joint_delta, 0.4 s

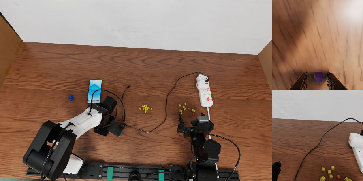R joints -5 1 0 -6 -10 -3, 242 -239 171, 99 9 -12, 10 -99 5, 95. L joints -24 88 39 -40 1 84, 204 162 14, 1 -1 -100, -95 31 -1, 20. Camera -13 16 884, 46 0 -89, 5 -100 2

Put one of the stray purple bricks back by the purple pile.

L498497502497499495481
